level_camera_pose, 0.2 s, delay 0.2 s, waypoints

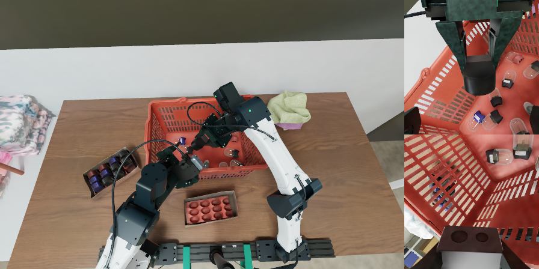R 2 627 307, -61 79 -1, 65 50 -58, 36. L -45 590 233, 44 38 81, 62 53 -58, 88. Camera 916, 0 89 46, 100 0 0
R500657327439579499565550442036 L489648308544538581562553442088

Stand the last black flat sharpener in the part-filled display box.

R499652323435576499563552442026 L489647308544537582562553442088
